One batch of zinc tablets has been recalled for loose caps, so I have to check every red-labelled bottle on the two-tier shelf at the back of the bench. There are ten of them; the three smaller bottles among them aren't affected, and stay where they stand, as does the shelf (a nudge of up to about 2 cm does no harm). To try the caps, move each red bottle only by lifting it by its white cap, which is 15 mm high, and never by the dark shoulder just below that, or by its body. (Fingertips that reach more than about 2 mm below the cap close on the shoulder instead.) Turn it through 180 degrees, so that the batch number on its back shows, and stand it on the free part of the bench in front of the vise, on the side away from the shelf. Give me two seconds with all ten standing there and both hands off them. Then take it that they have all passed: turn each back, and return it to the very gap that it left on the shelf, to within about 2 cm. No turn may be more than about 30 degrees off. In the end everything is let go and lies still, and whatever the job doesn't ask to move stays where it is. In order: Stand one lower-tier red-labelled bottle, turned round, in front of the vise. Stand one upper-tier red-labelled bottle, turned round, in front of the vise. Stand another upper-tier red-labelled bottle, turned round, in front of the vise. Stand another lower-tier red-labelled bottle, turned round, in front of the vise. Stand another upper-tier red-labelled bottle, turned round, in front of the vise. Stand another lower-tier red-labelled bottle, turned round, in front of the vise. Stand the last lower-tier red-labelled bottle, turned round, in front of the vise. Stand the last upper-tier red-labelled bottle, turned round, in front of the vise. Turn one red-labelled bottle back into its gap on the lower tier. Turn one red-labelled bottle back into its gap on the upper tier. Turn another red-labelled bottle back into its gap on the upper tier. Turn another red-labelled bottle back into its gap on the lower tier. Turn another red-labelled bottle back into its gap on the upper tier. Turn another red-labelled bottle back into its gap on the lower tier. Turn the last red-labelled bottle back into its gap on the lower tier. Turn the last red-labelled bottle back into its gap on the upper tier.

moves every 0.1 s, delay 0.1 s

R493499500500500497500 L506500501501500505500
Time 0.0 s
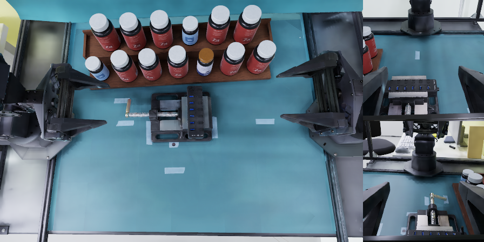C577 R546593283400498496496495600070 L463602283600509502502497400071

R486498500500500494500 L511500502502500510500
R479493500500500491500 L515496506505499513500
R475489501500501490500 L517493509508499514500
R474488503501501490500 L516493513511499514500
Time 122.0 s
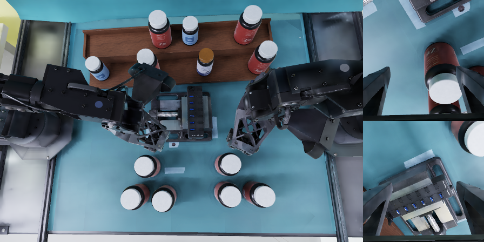C577 R535620273503600501460502408065 L475631270498600500591502459066

R493507473500490501500 L501503482501493500500
R494510471500489500500 L501505479500493501500
R493514470500489501500 L503507478500491501500
R494512474500490501500 L502506481501493500500
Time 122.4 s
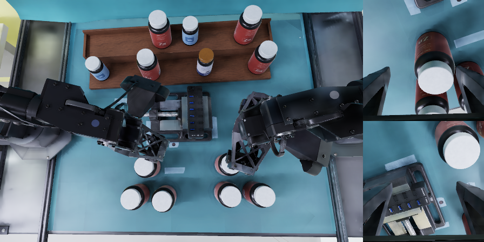C577 R533624264503600501472502404065 L474632263498600500596502472066

R495514478500491501500 L503506481501495500500
R496517483500491500500 L503507483501494500500
R497518484500492500500 L503507484501494500500
R499516485500493500500 L503506486500495500500
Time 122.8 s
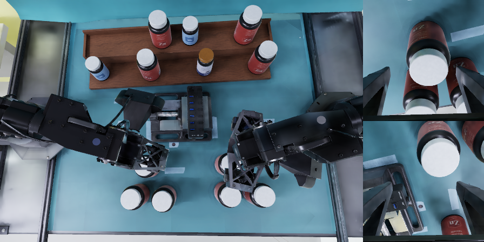C577 R531629257501600501482501402065 L474634257498600500598502481066

R501511490500495499500 L503504491
R501510494500496499500 L503505494501498500500
R502511496500496499500 L503506493
R502512495500496499500 L503507494501498501500
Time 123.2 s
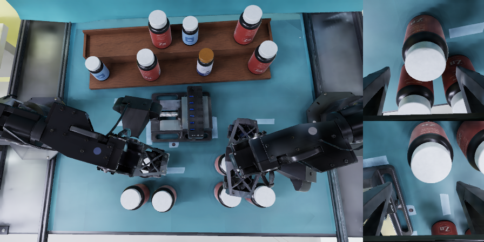C577 R531632256501600501486501401065 L474635255499600500599501485066

R502512496500497499500 L502508493
R502512495500497499500 L502507494501498501500
R503511495500496499500 L502507493
R503510495500496499500 L502506494500499500500
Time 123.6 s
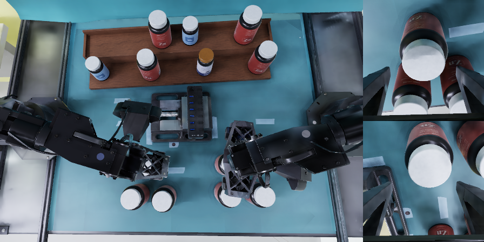C577 R530635255501600501489501401065 L475636253498600500599502488066

R503507496 L501505497
R503505497 L500504498
R503504498 L500504499
R503503497 L499504499
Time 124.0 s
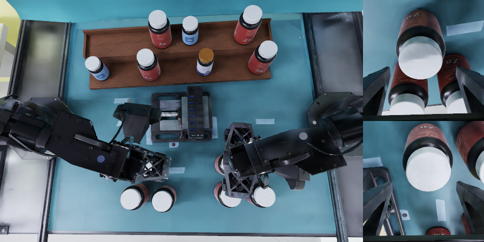C577 R530636255501600501491501400065 L475637252499600500599501488066

R503503497 L499504499
R503502497 L500503499
R502502498 L500502499
R501501499
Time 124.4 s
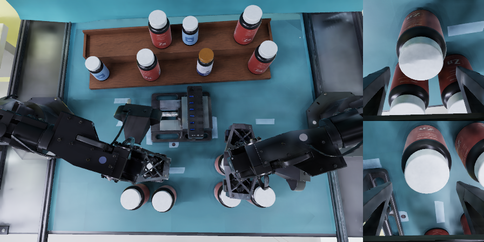C577 R531637254502600501491501400065 L475638252498600500599502488066

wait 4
R500506499 L500504501
R501510499 L499508501
R501510499 L499510500
R501509499 L498509501
